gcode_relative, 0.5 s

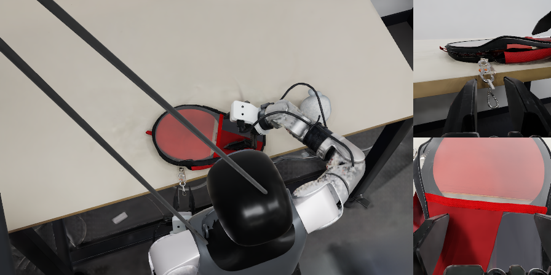R 321 -93 38, 31 71 -63, 93 -37 3, 78. L 224 56 -2, 94 -30 14, -30 -95 -1, 23. Camera -238 158 1187, 44 -15 -89, -33 -94 0

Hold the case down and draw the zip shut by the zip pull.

T1 G91 G1 X0.0 Y-0.5 Z-0.1 A0.0 B0.0 C0.0 S77.8
T2 G91 G1 X-1.3 Y-2.2 Z-0.3 A0.2 B0.0 C-0.2 S24.1
